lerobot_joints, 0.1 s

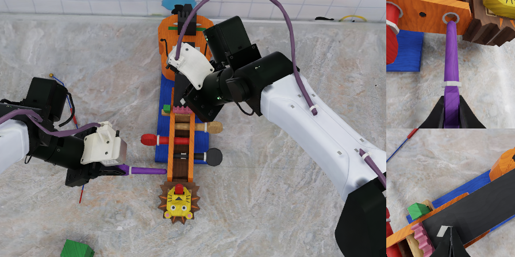R joints 31 119 105 -43 -18 -23, 432 6 152, 31 52 -80, 86 -52 0, 0. L joints -10 100 65 -47 46 79, 304 135 93, -1 -72 -69, -100 2 0, 11. Camera 1 8 841, 47 -2 -88, 1 -100 2
{"right_j1.pos": 30.6, "right_j2.pos": 118.9, "right_j3.pos": 105.4, "right_j4.pos": -42.7, "right_j5.pos": -17.6, "right_j6.pos": -22.9, "right_grip.pos": 0, "left_j1.pos": -9.5, "left_j2.pos": 100.0, "left_j3.pos": 64.8, "left_j4.pos": -47.2, "left_j5.pos": 45.7, "left_j6.pos": 79.0, "left_grip.pos": 12}

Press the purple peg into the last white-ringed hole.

{"right_j1.pos": 30.6, "right_j2.pos": 120.4, "right_j3.pos": 104.2, "right_j4.pos": -45.8, "right_j5.pos": -16.7, "right_j6.pos": -22.9, "right_grip.pos": 0, "left_j1.pos": -9.5, "left_j2.pos": 99.3, "left_j3.pos": 64.8, "left_j4.pos": -47.2, "left_j5.pos": 45.3, "left_j6.pos": 79.2, "left_grip.pos": 0}
